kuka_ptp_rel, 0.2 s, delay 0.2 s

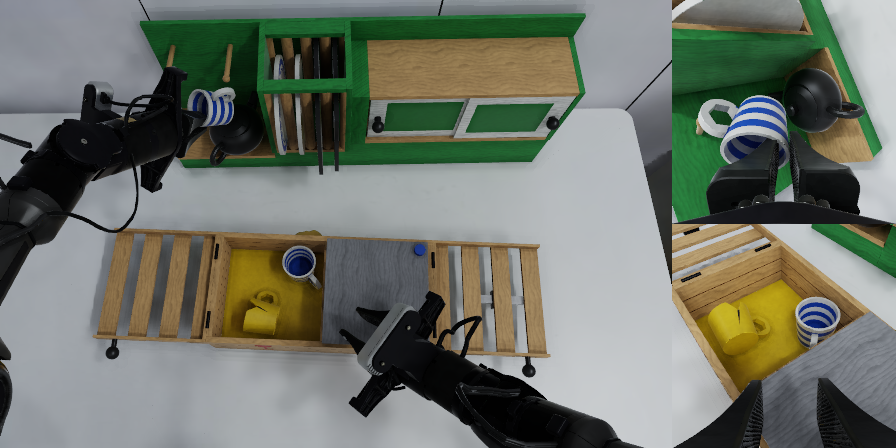R joints 48 88 -25 2 -26 -6, 243 -32 131, 54 64 -55, 76 -65 0, 28. L joints -8 115 -85 -46 28 -29, 523 171 178, 60 -40 -69, -58 38 -72, 8. Camera 137 -3 799, 35 -1 -94, -5 -100 0

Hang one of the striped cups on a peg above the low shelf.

L: PTP_REL {A1 0.06, A2 0.00, A3 0.06, A4 -0.05, A5 0.03, A6 0.09}
L: GRIP(0.0)
